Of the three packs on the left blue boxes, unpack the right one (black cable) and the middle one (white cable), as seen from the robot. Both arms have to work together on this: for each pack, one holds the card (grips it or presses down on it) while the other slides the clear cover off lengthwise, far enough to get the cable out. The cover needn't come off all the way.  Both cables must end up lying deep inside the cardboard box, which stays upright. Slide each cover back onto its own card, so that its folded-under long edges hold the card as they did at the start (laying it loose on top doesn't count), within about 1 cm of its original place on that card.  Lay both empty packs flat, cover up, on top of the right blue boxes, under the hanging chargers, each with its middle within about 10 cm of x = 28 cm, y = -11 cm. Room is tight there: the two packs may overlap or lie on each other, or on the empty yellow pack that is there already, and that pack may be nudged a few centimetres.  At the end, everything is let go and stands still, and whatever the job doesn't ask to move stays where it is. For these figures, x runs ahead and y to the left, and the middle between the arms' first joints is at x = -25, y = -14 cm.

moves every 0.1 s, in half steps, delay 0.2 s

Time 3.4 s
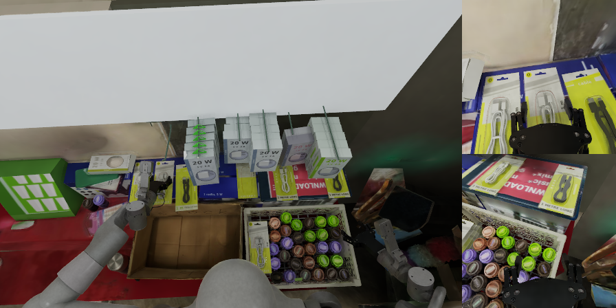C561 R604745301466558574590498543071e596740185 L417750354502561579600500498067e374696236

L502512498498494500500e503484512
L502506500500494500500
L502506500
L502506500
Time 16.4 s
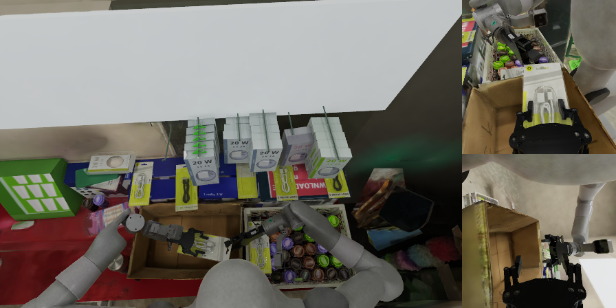C561 R489746283410517461479402505071e611735261 L469749285588544481479500402045e374693233

R500500502500500500460
R500500502500500500471
R500500500500500500487
hold
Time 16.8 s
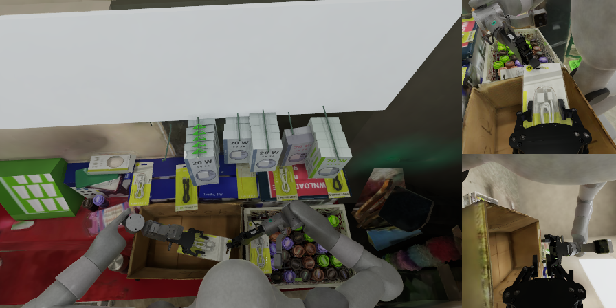C561 R489747283410517461479402505008e611735261 L469749285588544481479500402045e374693233

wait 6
R502502500500500496500 L494510502502500504507
R502506500499500490500 L486520505503500508500
R502506500499500486500 L482526505501500508500
R504504500499500486500 L482526505501500508500
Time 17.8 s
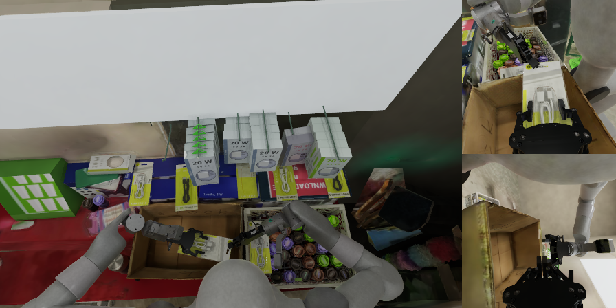C561 R489747283410519461477403505001e612734261 L468750285587546481479500402046e374693233

R504506502499498486500 L482528503501500510500
R502504502499498492500 L488518503500500506500
R502504504499500492500 L490518505500498506500
R502506502497502490500 L488526503501498508500
